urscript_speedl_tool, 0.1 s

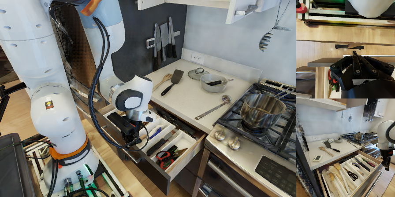R -115 643 485, -27 93 -26, -69 0 73, 0. Camera 652, -2 60 80, 100 3 0

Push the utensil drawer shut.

speedl(in_tool([-0.023, -0.001, 0.095, 0.00, 0.00, 0.00]), a=5)
rq_move(255)
